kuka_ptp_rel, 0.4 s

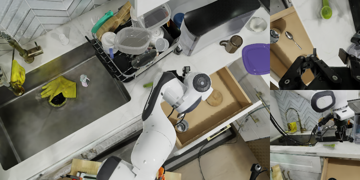R joints -29 1 6 -123 15 138 42, 565 -220 356, 27 5 -96, 94 23 27, 60. Camera 151 -42 1692, 25 4 -97, 15 -99 0

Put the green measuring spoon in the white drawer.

PTP_REL {A1 2.96, A2 1.63, A3 3.45, A4 -0.74, A5 -1.70, A6 0.22, A7 1.10}
